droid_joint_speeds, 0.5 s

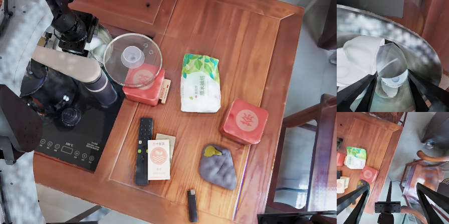R joints -13 78 98 -85 -6 -11, 272 -355 301, 44 0 -90, 0 -100 0, 98. L joints -7 144 132 -68 5 -80, 522 233 41, 16 -10 -98, 94 -30 18, 63. Camera 163 30 626, 25 -3 -97, -4 -100 2

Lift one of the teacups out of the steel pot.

[0.00, 0.00, 0.00, 0.00, 0.00, 0.00, 0.00, 0.00, 0.00, -0.05, 0.06, 0.00, 0.00, 0.36]
